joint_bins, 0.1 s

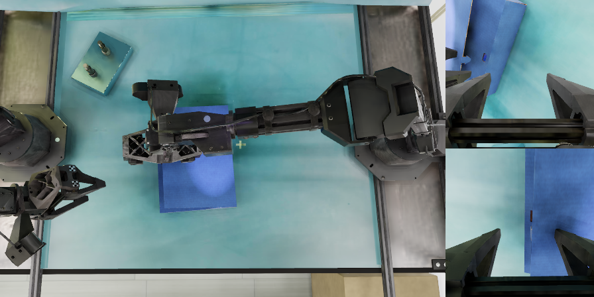R joints 4 36 -30 0 69 90, -48 106 131, -2 26 -97, 7 -96 -26, 61. L joints -57 -32 54 42 55 -12, -132 246 159, 5 -61 -79, -40 71 -58, 64. Camera -160 -29 823, 18 0 -98, 0 -100 0

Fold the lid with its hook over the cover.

128 130 127 128 128 128 242 128 128 128 128 128 128 255
